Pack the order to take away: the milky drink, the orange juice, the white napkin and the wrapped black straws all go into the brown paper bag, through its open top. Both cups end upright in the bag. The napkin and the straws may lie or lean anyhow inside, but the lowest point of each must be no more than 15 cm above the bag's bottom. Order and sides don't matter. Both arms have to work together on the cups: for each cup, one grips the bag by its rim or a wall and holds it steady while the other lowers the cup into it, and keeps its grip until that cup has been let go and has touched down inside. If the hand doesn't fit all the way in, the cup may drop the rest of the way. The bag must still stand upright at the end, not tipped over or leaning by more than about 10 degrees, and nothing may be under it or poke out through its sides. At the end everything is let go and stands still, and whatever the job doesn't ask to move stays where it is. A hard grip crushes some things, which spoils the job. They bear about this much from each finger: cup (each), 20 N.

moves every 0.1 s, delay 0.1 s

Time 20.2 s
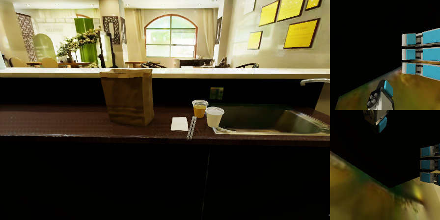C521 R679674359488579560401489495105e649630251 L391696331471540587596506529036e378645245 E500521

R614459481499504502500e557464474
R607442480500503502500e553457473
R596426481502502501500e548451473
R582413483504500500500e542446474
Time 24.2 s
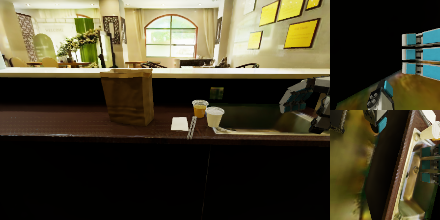C521 R612550361499600505464504407106e662506245 L396691339476532592597504524036e380644251 E500521

L543450556520513502500e513491537
L553435561525516503500e515487544
L561420562529519504500e516481549
L566406558532521505500e518475552
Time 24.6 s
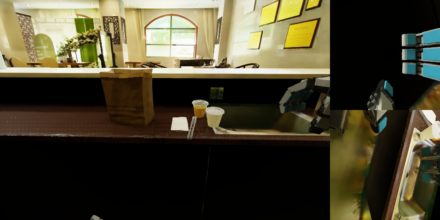C521 R612550361499600505464504407106e662506245 L419663365501494600600505500037e386637268 E500521

L571394549534521506500e519468552
L574386537536521508500e519462550
L575381523539522511500e519456548
L574382507540522512500e519452544
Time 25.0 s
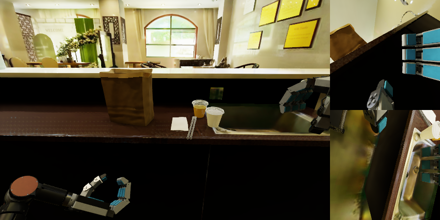C521 R612550361499600505464504407106e662506245 L451614382537445575593527475037e394622290 E500521

L572387491540522513500e519449538
L566398479539520515500e518448532
L560410469537518515500e516449525
L553423463535516514500e514451519
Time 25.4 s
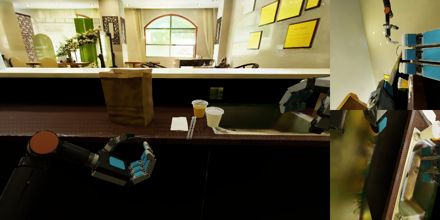C521 R612550361499600505464504407106e662506245 L481569374568429518573563475038e402601304 E500521

L544438463531513514500e513456513
L536452465527511513500e511461509
L528464470522509510500e508469506
L519476478516506508500e506477503
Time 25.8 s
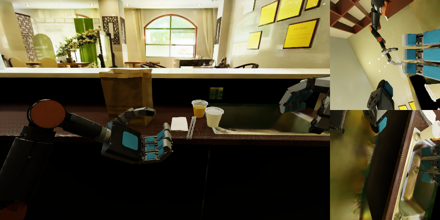C521 R612550361499600505464504407106e662506245 L498548359580444477556583494038e406584309 E500521

L511487487509503505500e503487501
L504496495503501501500e501496500
hold
hold
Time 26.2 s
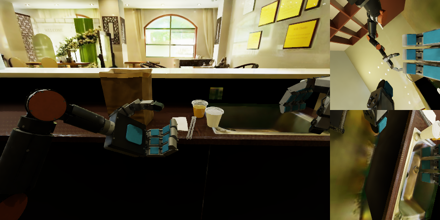C521 R612550361499600505464504407106e662506245 L500544356581450471552585499038e406579310 E500521

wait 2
Le487493504
Le475485507
Le472481506
Le473479505
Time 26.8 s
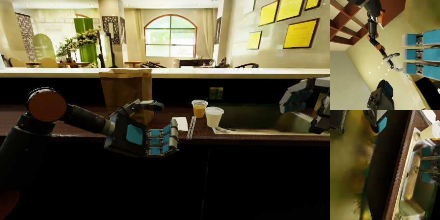C521 R612550361499600505464504407106e662505245 L501544355581450470552585499038e401576311 E500521

L498500503e473477503
L497500503e471474502
R500498499 L497500503e471471501
L497502503e472471501
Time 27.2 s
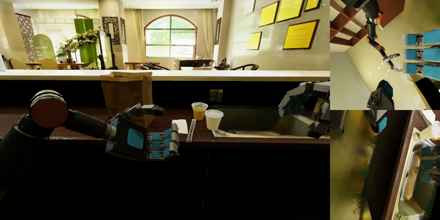C520 R611553361499600505463504407106e660504246 L501547357581450469552585500038e393572315 E500521

R500503500 L497504502e474473500
R500506499 L497508501e476476499
R500507499 L498509501e478477499
R500509499 L498510501e480477498
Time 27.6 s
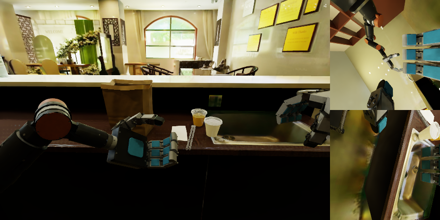C521 R611562361499600505465504407106e662505249 L501556356581450470552585500038e386573311 E500521

R500509499 L498511500e481478498
R500509499 L498511500e483478498
R500509499 L498510500e485478498
R500509499 L498510500e486477498
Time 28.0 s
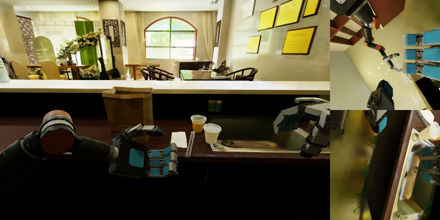C521 R612572360499600505463504407106e661508253 L502567356581450470552585499038e382575312 E500521

R500510498 L499511500e487477498
R501510498 L499511500e489477498
R501509499 L498510499e490476498
R500509499 L498510499e491476498
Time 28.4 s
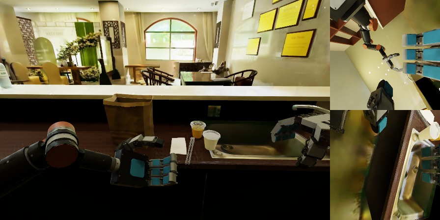C521 R611583361499600505463504407107e660510260 L500577358581450469552585499038e378575314 E500521

R500510498 L499511500e493476498
R500510498 L499511500e495476499
R500510499 L498510500e495476499
R500510499 L498510500e497476499
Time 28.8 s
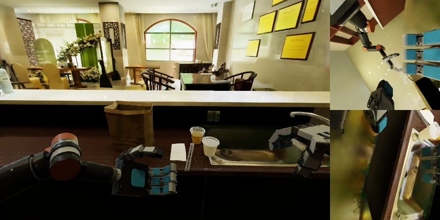C520 R614592360499600505464504407107e662513267 L502587356581450470552585499038e379575311 E500521

R500510498 L499510500e498476499
R500510498 L499510500e500475500
R500510499 L498510500e501475500
R500510499 L498510500e502475500
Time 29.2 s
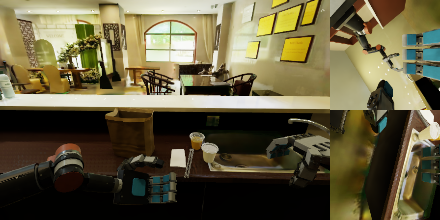C520 R613601364499600505464504407107e661517279 L501596359581450470552585499038e378575314 E500521

R500510498 L499510500e503478500
R500510498 L499510500
R500510499 L499510500
R500511500 L499511501
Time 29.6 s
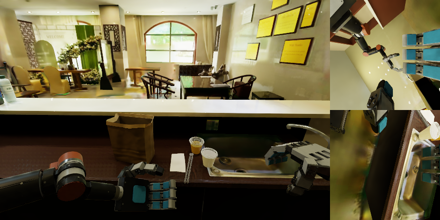C520 R613609363499600505465504407107e661523284 L502604358581450471552585499038e379577311 E500521

R500509500 L499509500
R500506500 L500506500
R500504500 L500503500
R500502500
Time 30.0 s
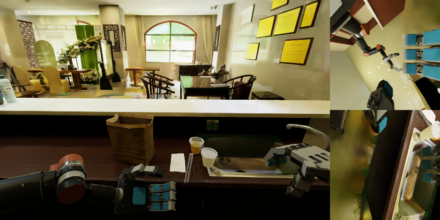C520 R613611363499600505465504407107e661524285 L501606358581450471552585500038e379577311 E500521

hold
hold
L501500498501501501500e501500500
L506498493505503503500e503500500
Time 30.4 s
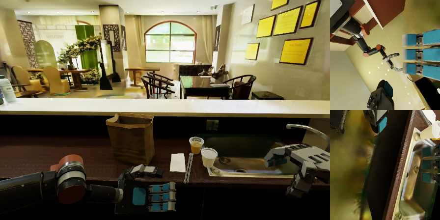C520 R613612363499600505465504407107e661524286 L502606358582451470552586500038e380577312 E500521

L512496487510507506500e506501501
L516494481514510508500e509502501
L517493479518511510500e510502501
L517492480522512512500e513502501
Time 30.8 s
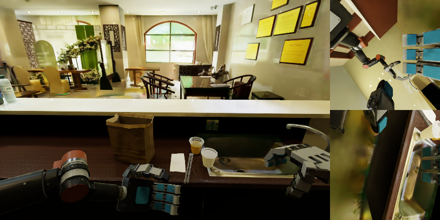C520 R613612363499600505465504407107e661524286 L508605350581471450540591513038e383578312 E500521

L516489485525511513500e515502501
L513487491528509515500e516502500
L509483499529507516500e517502500
L505479509530505516500e518502500
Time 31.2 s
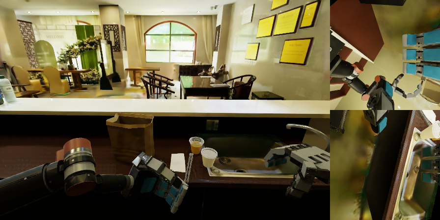C520 R613612363499600505465504407107e661524286 L513600346574517435522586547039e390579312 E500521

L499474519530501516500e518501500
L491469528528497516500e518501499
L483465533525493515500e518501499
L476462536523489515500e517500499
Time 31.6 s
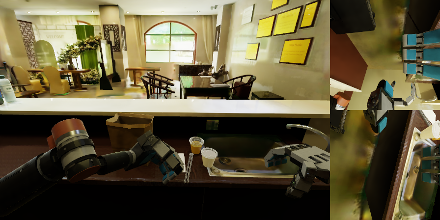C520 R613612363499600505465504407107e661524286 L509588358564562455498560580039e397579312 E500521

L469461536519487514500e517499498
L464461533515486511500e514499498
L460465529511485509500e513499498
L459471524507486508500e512499498
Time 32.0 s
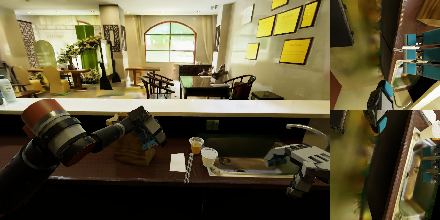C520 R613612363499600505465504407107e661524286 L492571373556582486469536588038e404579311 E500521

L462476518505487507500e510499498
L468481512503489505500e509498499
L477487507501492502500e506499499
L487494504501495501500e503500499
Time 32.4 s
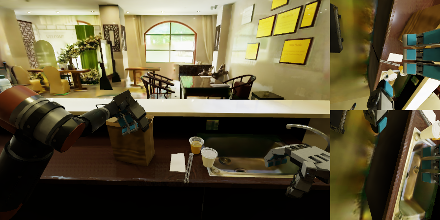C520 R613612363499600505465504407107e661524286 L477563379550587499452528583038e408579311 E500521

L496498501e501500500
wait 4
B504503500
B508507500
B512510499
B514512499
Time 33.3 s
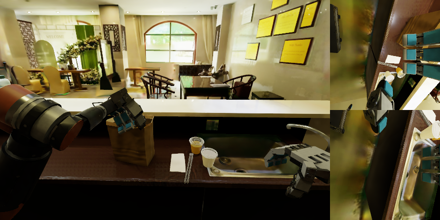C520 R612612364499600505465504407107e660524286 L476563380549587500450528582038e407579312 E500521

B516513499
B516513499
B516514499
B516514499
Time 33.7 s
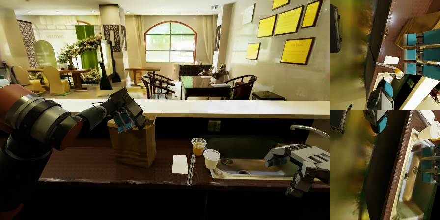C521 R613614361499600505464504407107e661527283 L477565377549587500451528583038e408581310 E500521

B516514499
B516514499
B516513499
B516513499
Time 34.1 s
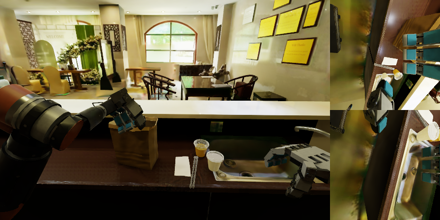C520 R609614364499600505465504407107e657527287 L473565380549587500450528582038e405581312 E500521

B516513499
B516514499
B516514499
B516514498
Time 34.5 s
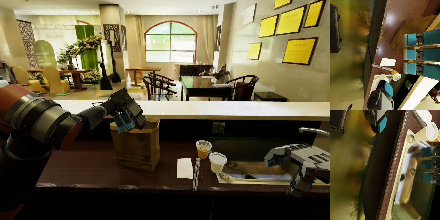C520 R609613363499600505464504407107e656526285 L472564380549587500451528582038e404580312 E500521

B516514498
B516514498
B516514498
B516514499
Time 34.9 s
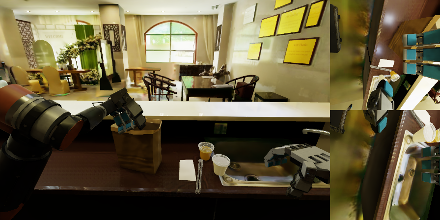C521 R611614362499600505464504407107e658527284 L474565378549587500451528582038e406581310 E500521

B516513499
B516513499
B517513499
B516514499
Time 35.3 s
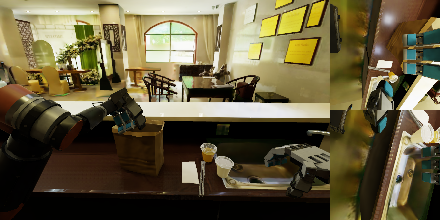C522 R612614361499600505464504407107e659527283 L476565378549587500451528583038e407581310 E500521

B516514498
B516514498
B516514499
B516514499
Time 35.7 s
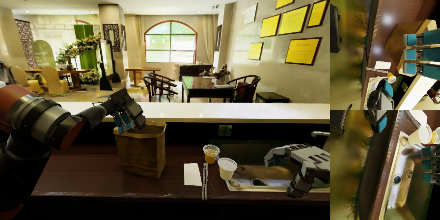C520 R610614361499600505462504407107e656527283 L474566380549587499452528583038e404581314 E500521

B516514499
B516514498
B516513498
B517513499
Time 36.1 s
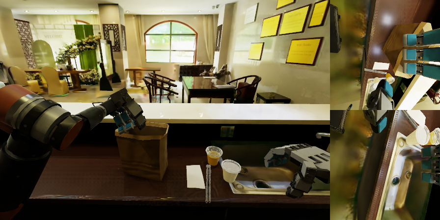C521 R611612361499600505464504407107e658525283 L474564378549587500451528583038e406579311 E500521

B517513499
B516514499
B516514498
B516514498
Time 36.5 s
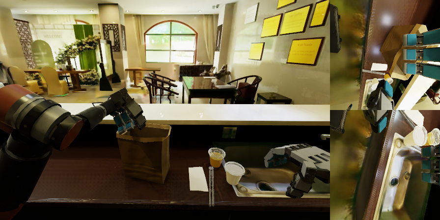C520 R613612361499600505464504407107e660525284 L476563379549587500451528583038e408579311 E500521

B516514499
B516514499
B516514499
B516514499
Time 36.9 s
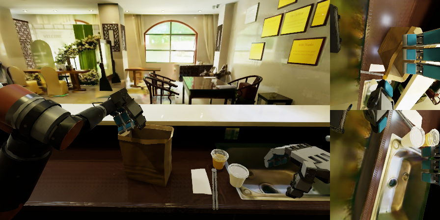C521 R613613363499600505464504407107e661526285 L477565380549587500451528583038e408580312 E500521

B516513498
B516513498
B516513498
B516514499
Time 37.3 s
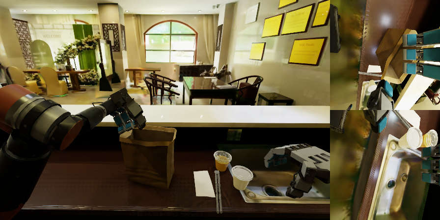C521 R608615362499600505464504407107e655528285 L471566379549587500451528582038e403582311 E500521

B516514499
B516514499
B516514499
B516514498
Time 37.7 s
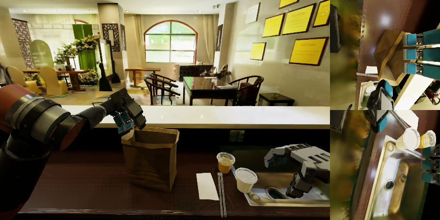C521 R614614364499600505465504406107e662527287 L477565380549587501450528582038e409581311 E500521

B516513498
B516513498
B516513499
B516514499
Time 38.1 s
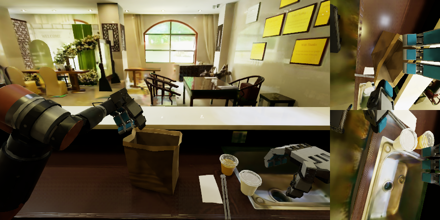C520 R615608361499600505464504407107e663521283 L479560378549587500451528583038e410575311 E500521

B516514499
B516514499
B517514499
B517514499
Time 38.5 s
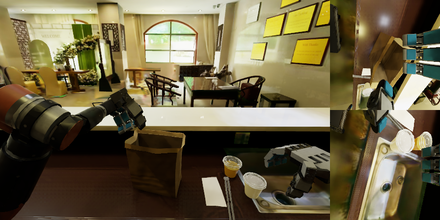C521 R613614362499600505464504407107e660527285 L476566379549587500451528583038e408581312 E500521

B516514498
B516514498
B516513499
B516513499
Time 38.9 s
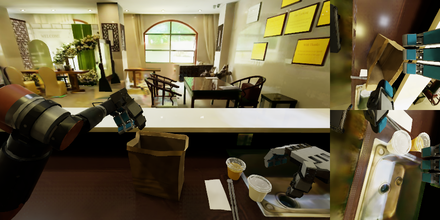C520 R611612360499600505463504407107e658524282 L475563379549587500452528583038e406578312 E500521

B516513499
B516514499
B516514498
B516514498
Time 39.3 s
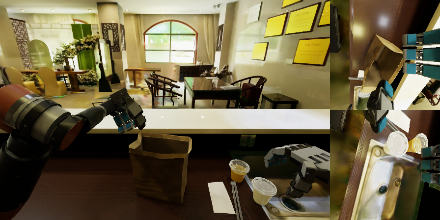C521 R612613363499600505464504407107e659526285 L476564381549587500451528583038e407580313 E500521

B516514499
B516514499
B516514499
B513510499
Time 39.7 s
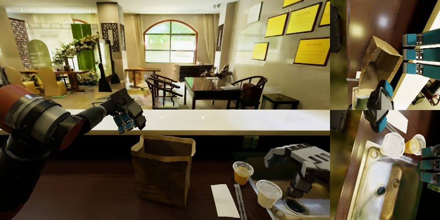C521 R612611362499600505464504407107e660524285 L476563379549587500451528583038e407578311 E500521

B509507499
B505504499
hold
hold
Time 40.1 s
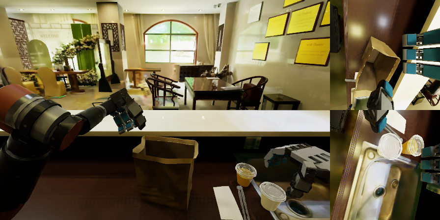C521 R612612362499600505463504407107e659525284 L476563380549587500452528583038e406579312 E498523

hold
E410606
E410606
E455561
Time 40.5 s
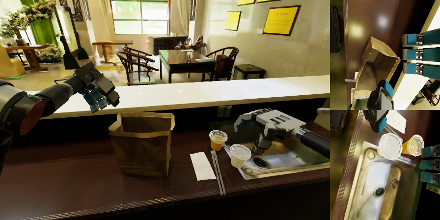C530 R589607378498600504479504402107e649520309 L452558373549587508438528574038e395574295 E489533

E492514
hold
hold
L498516503e496512498
L496554504e488538490
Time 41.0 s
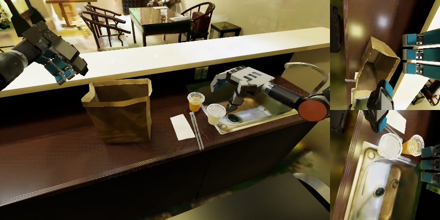C542 R569608384497600504494504400107e638521325 L434562360547587516428528564038e388579272 E482542

L497581499499501500500e484556482
L501569494e488545482
L501531495e495519491
L500505498
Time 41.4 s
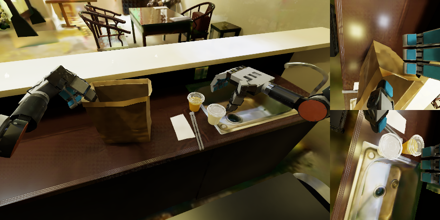C542 R569608384497600504494504400107e638521325 L434585359548587515429528564038e384593268 E482542

L499501500
hold
hold
L500500500500501500460
L500500500500501500460
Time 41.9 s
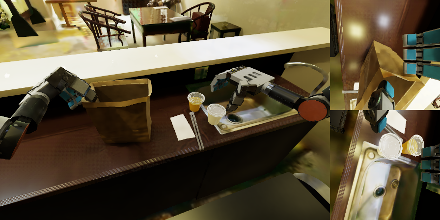C542 R569608384497600504494504400107e638521325 L434585359548587515429528565000e384593268 E482542

hold
hold
hold
hold
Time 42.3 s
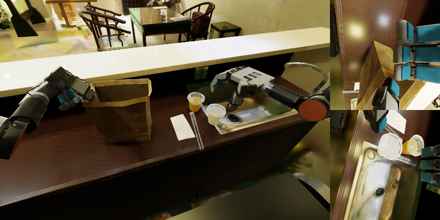C542 R569608384497600504494504400107e638521325 L434585359548587515429528565000e384594267 E482542

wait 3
L499502500
L499503500
L500502499
hold
hold
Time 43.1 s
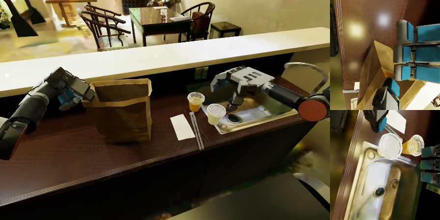C542 R569608384497600504494504400107e637523327 L434586359548586515430528565000e384594267 E482542

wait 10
R499510502e495508509
R498534505e483525525
R496552504e476540534
R496544500e482535526
R498521497e493516510
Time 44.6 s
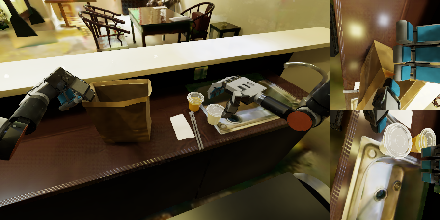C542 R568624386497600505494504400107e632532335 L434586358548586515429528565000e383594267 E482542

R500504499
hold
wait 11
R500500500500500500493
R500500500500500500493
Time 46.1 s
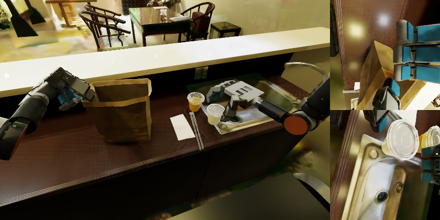C542 R568625386497600504494504400101e630535336 L434586359548586515430528565000e383594267 E482542

R500500500500500500487
R500500500500500500493
R500500500500500500487
R500500500500500500487
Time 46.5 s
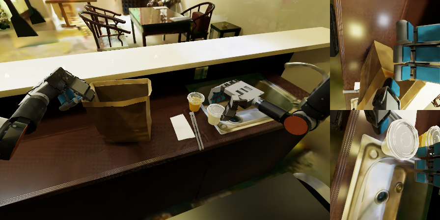C542 R568625386497600504494504400079e630535336 L434586359548586515430528565000e383594267 E482542

R500500500500500500493
R500499500500500500493
hold
hold
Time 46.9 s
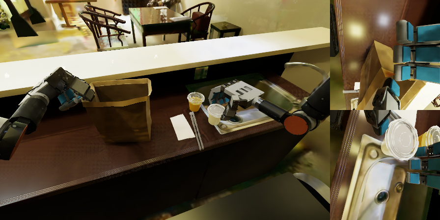C542 R568625386498600504494504400068e630534336 L434586359548586515430528565000e384594267 E482542

hold
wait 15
R500475527507503499500e500490496
R501412580521510497500e503467483
R505355602529515499500e507453472
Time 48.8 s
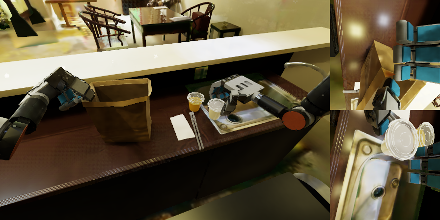C542 R569609403502598519487519403068e631529333 L434586359548586515430528565000e383594267 E482542

R503405554517509502500e505472481
R503439525509505502500e503484488
R503464515505503501500e502490492
R499488503
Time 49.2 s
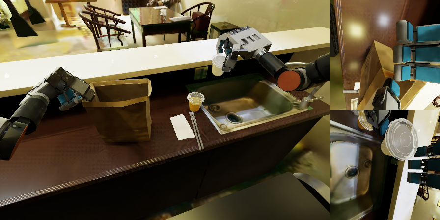C542 R570575420503593537476537410069e632519327 L434586359548586515430528565000e384594267 E482542

hold
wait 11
R493497501e496499501
R473487502501499500500e485496504
R447475500502498500500e472493506
